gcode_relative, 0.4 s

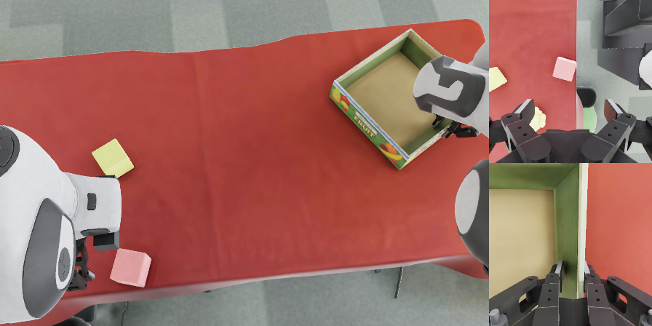R 567 -484 47, 0 0 -100, -87 -50 0, 20. L 328 249 299, -3 2 -100, -100 2 3, 85. Camera 149 30 1001, 38 -5 -93, -13 -99 0

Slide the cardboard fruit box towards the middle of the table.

T1 G91 G1 X-15.5 Y26.6 Z10.2 A-1.9 B2.9 C-3.2 S0.1
